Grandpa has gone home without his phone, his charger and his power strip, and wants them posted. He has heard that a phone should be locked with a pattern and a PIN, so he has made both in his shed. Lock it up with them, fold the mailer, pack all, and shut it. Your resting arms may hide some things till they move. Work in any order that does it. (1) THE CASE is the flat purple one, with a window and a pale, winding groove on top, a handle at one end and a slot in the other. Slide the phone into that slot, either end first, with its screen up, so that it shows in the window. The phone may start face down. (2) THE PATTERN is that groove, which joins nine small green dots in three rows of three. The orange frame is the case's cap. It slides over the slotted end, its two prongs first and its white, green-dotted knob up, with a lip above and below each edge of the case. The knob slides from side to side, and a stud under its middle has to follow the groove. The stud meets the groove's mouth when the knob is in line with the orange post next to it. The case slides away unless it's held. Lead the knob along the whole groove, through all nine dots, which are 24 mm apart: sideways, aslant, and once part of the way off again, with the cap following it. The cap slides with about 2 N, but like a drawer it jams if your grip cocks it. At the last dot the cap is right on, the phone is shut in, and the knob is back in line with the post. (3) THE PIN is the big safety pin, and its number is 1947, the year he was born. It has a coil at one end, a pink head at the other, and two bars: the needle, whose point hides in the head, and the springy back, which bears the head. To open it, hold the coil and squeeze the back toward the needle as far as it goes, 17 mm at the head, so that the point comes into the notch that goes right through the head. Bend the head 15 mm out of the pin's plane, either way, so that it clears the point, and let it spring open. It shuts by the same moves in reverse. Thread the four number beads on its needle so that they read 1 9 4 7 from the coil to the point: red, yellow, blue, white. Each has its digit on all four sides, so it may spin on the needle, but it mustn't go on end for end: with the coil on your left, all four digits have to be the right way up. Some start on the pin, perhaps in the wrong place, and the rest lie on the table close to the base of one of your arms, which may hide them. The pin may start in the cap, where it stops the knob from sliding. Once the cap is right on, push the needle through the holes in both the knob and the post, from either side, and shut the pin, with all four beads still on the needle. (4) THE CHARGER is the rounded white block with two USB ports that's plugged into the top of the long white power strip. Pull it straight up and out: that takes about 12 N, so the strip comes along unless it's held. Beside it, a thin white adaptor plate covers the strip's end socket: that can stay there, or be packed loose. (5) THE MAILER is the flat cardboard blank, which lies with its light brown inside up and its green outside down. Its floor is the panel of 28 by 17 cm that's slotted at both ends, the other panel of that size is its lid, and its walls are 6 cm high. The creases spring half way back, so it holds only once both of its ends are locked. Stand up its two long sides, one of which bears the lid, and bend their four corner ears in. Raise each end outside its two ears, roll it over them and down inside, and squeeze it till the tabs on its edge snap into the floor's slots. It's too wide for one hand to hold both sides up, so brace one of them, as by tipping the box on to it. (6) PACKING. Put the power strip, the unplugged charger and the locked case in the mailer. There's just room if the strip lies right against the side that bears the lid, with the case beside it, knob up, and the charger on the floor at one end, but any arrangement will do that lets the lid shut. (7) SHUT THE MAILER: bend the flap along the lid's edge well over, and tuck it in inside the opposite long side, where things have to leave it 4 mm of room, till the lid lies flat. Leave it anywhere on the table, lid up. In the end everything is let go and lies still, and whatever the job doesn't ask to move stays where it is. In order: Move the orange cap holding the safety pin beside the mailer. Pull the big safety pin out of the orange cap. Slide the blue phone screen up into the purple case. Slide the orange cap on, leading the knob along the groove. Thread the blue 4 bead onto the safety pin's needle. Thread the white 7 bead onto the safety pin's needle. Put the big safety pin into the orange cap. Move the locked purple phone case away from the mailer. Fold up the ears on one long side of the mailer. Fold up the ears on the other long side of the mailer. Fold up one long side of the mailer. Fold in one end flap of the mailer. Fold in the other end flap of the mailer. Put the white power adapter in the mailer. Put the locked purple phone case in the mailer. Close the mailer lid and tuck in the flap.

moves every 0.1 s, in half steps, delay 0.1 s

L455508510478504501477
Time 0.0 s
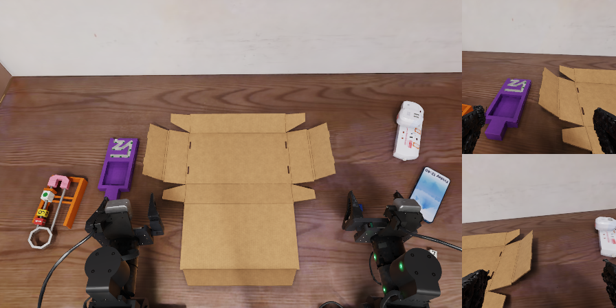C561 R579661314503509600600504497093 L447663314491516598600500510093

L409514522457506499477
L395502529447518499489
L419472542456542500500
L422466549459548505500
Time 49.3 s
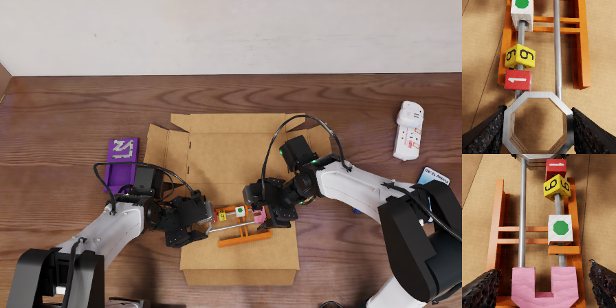C561 R516694313436576488480499598072 L486696306562578510520496402052

R506506498498504497500
R507506500498504497500
R507506500498504497500
R507506500498504497500
R507506500498504497500
R507506500498504497500
R507506500498504497500
R507506500498504497500
R507506500
R506506498
R504504499
R503504498
R503504498
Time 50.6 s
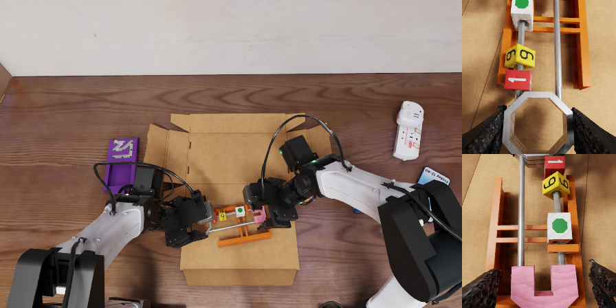C561 R516694313437577488481500598072 L486696306562578510520496402052

R502504496
R502504496
R502502496
R503504498
R503504498
R502502496
R502502496
R502504496
R503502498
R503502498
R502502496
R502504496
R502504496498500501460
R502502496498500501460
R502502496498500501460
R502502496498500501460
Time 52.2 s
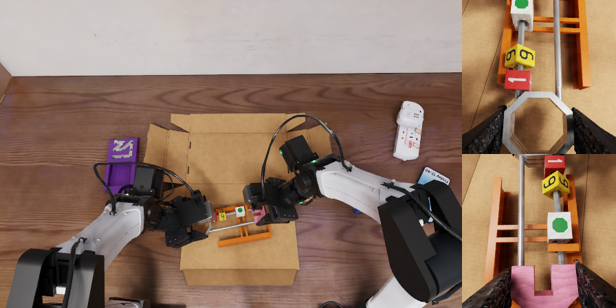C561 R516694313437577488481500598049 L486696306562578510520496402052

R500502497498500501460
R499502496498500501460
R501502494
R502502496
R502502496
R501502494
R498502507498492501490
R495502516498482501490
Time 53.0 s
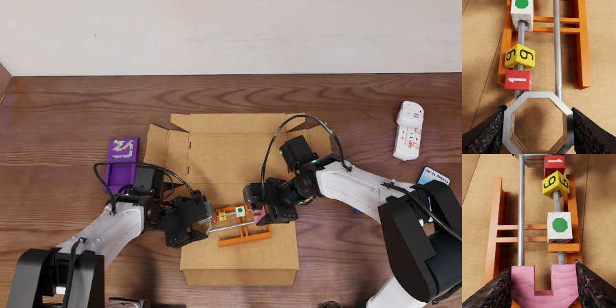C561 R516694313437577487480500598049 L486696306562578509520496402052

R491500529500474500490
R491500531504472502490
R492500523504480502490
R497502512505488504490
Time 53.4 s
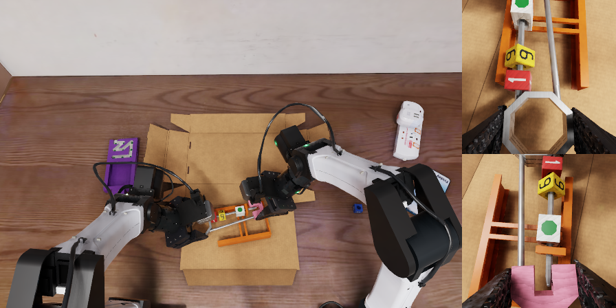C561 R515694317440577479468502595049 L486696306562578509522494403052

R498490507507494492490
R497480502510496483490
R499470506514498475490
R499464506515498469490
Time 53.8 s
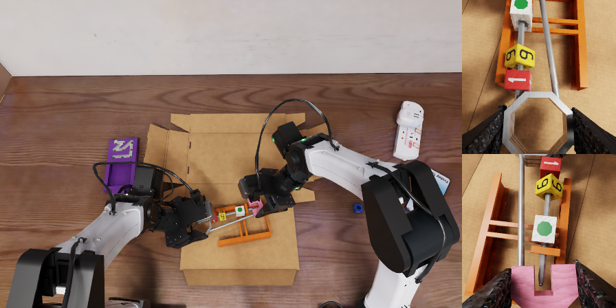C561 R515692318444580479467502594049 L486696306563577509522494403052

R499472506514500475490
R501482504511500485490
R502490503507500492490
R502490503506500495490
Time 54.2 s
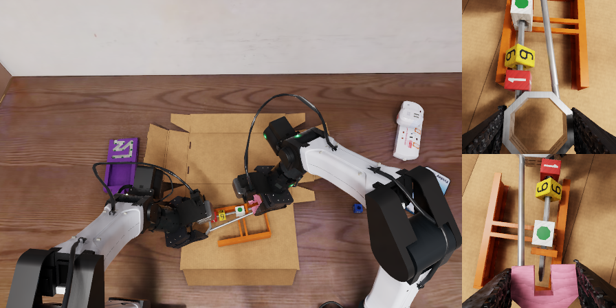C561 R515690318450585481466502594049 L486696306563577509522494403052

R501490504506500495490
R500490503506500495490
R500490503506500495490
R500490503506500495490
R501490504506500495490
R500490503506500495490
R500492503505500496490
R501494502
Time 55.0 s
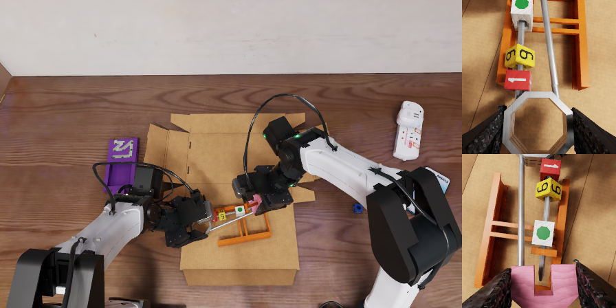C561 R515689318451585482467501594049 L486696306563577510521495402052

R501494502
R501494502
R501494502
R501494502
R501494502
R501496502
R501496502
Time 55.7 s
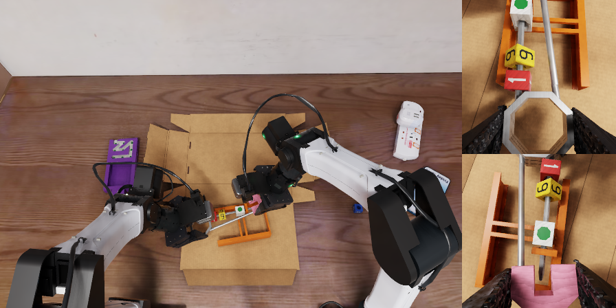C561 R515689318452586483467500594049 L486696306563577510521496402052

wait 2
R500498503
R500498503
hold
R500496503
R503498490500510500490
R506498478500520500490
R510500463500532500490
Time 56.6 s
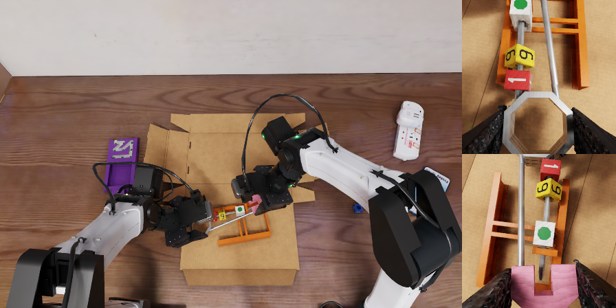C561 R515689317452587486469499595049 L486696306563577510519498402052

R511502457496538501490 L500500500497494500490
R511504455493542500490 L498500501494490499490
R510504456491542501490 L497500500492488499490
R508512460489536508490 L497500500492488499490
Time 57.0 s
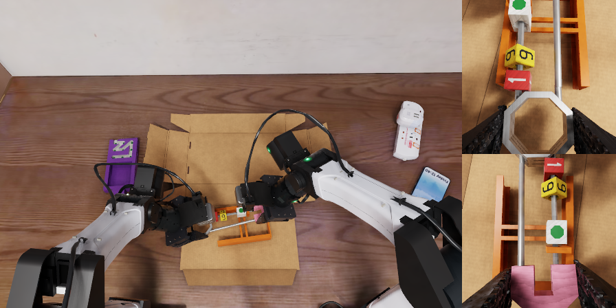C561 R517688311451587497487496599049 L487696306563577510516500401052

R504520465489532515490 L497500500492488499490
R504518475491522514490 L497500500492488499490
R502516476491520514490 L498500497490488497490
R502516476491518514490 L498500497490488497490
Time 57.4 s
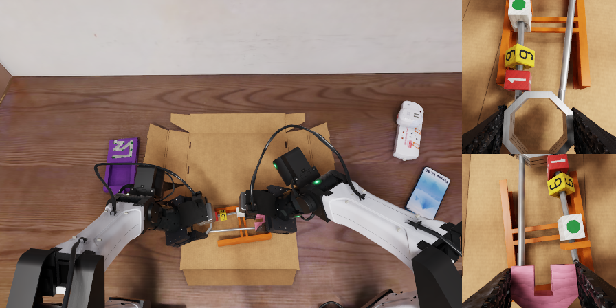C561 R517690308446584503498496600049 L486696306562578510516500401052

R502518476490518517490 L498500497490490497490
R502518479492516516490 L498500497490490497490
R502516479491516514490 L498500497490490497490
R502516479491514514490 L499498496492490496490
